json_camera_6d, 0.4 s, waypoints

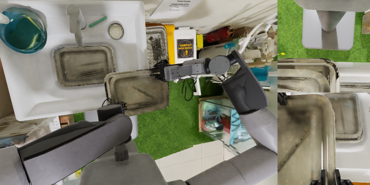R 61 -89 621, -80 1 60, -13 -98 -16, 16. L -98 52 595, -16 -10 98, -98 15 -15, 16. Camera 738, 22 16 -96
{"right": {"position": [0.061, -0.089, 0.621], "rotation": [-0.583, 0.203, -0.787, -0.128, -0.979, -0.158], "gripper": 0.016}, "left": {"position": [-0.098, 0.052, 0.595], "rotation": [0.131, 0.983, 0.125, -0.978, 0.149, -0.146], "gripper": 0.016}}

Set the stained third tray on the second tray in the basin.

{"right": {"position": [0.061, -0.088, 0.613], "rotation": [-0.601, 0.201, -0.774, -0.132, -0.980, -0.152], "gripper": 0.000}, "left": {"position": [-0.099, 0.052, 0.595], "rotation": [0.135, 0.985, 0.112, -0.981, 0.149, -0.124], "gripper": 0.000}}
